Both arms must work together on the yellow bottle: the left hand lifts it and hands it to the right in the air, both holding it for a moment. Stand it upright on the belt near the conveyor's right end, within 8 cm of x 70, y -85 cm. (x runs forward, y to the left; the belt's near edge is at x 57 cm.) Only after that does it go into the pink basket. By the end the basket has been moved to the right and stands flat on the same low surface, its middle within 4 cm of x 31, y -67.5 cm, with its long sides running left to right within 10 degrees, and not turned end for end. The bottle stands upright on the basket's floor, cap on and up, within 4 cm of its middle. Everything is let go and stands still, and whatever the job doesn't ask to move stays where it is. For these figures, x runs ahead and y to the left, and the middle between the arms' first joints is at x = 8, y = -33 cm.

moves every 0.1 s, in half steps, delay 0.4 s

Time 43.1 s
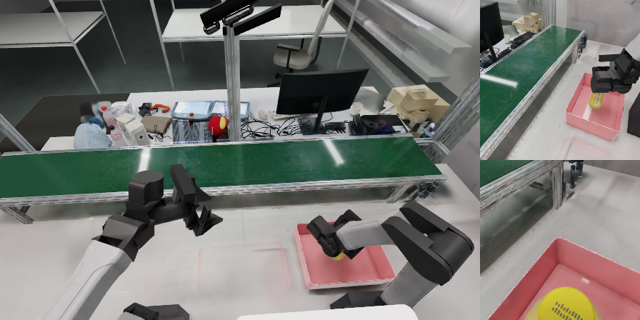C549 R603712337572549550556501417062 L486639329582536545549498413074

R508500488
R508500488
R506498490
R502496498
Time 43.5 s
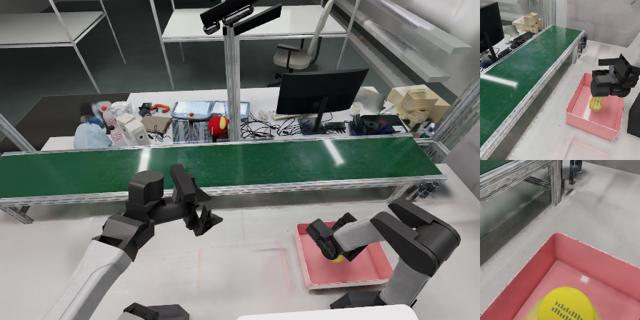C549 R603715336572549549556500417062 L486639329582536545549498413074

R498496502
R498496502
R498496502
R498496502
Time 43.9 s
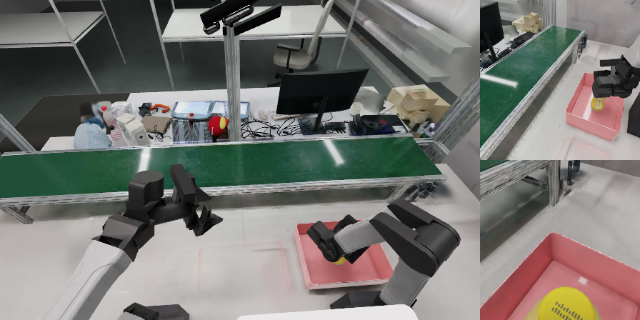C549 R605715335573548549557499418062 L486639329582536545549498413074

R498496502
hold
hold
hold
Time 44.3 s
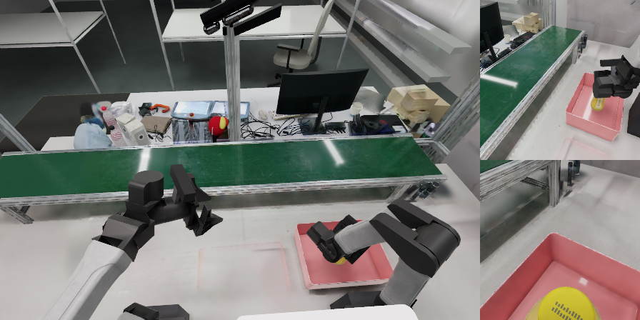C549 R605715335573547550557499418062 L486639329582536545549498413074

hold
R500512500
R500522500
R502528496
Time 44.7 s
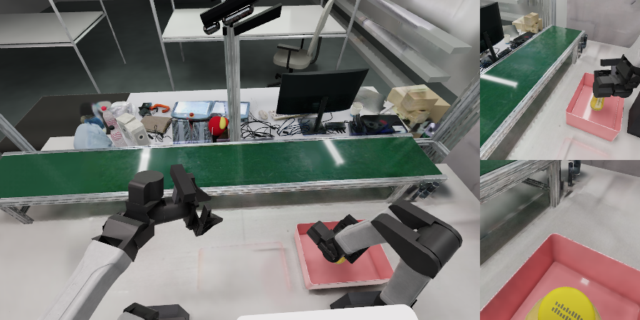C549 R604715335572547550557501418062 L486639329582536545549498413074

R508534488494500496490
R509526486494500496490
R506518490494500496490
R504512492494500496514
R504512494494500496513
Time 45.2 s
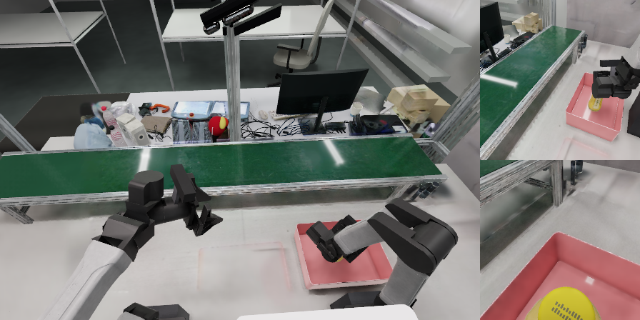C549 R604716336572547551557504418062 L486639329582536545549498413074

R504510494496500498511
R504510494
R502508496
R502506496
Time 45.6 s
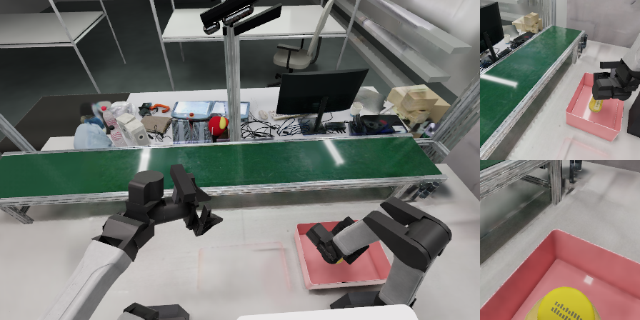C549 R604718336572547551557503418076 L486639329582536545549498413074

R492506492498496500500
R483504487498490502500
R469504477496480504500
R461504466496476506500
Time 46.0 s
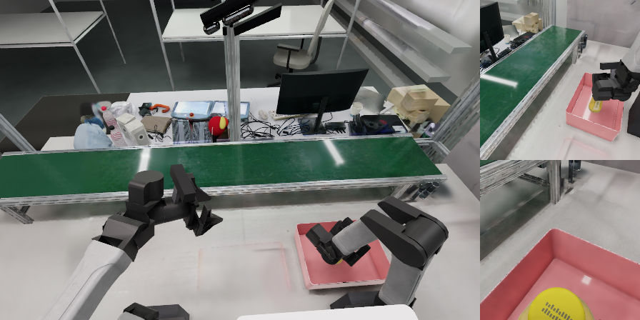C549 R604719335572547550557501418074 L486639329582536545549498413074

R455500464496474508500
R453498466497474512500
R463478470494484512500
R473462471490494512500
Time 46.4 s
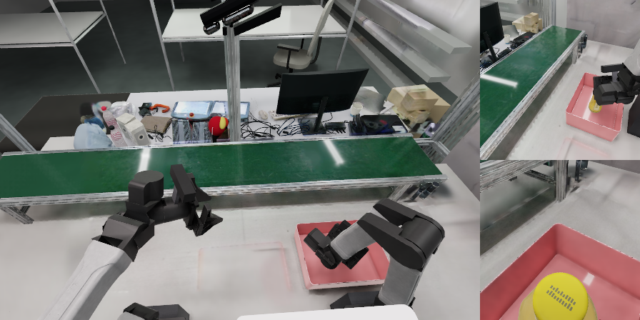C549 R601720331568547556565498424074 L486639329582536545549498413074

R473436487491500518500
R462420500493502524500
R459412512497502528500
R465414515497502526500
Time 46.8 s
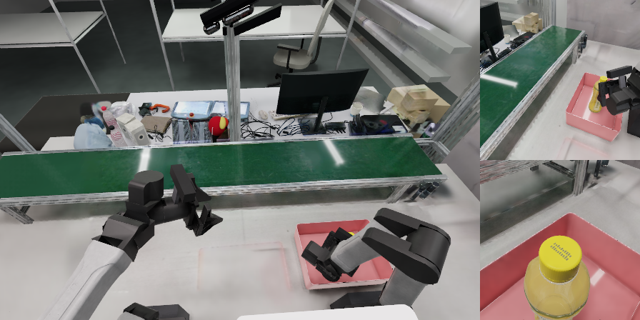C549 R597718326561550561573494432074 L486639329582536545549498413074

R475422515497500522500
R483428515497502518500
R488452511497502512500
R490472510498500510500
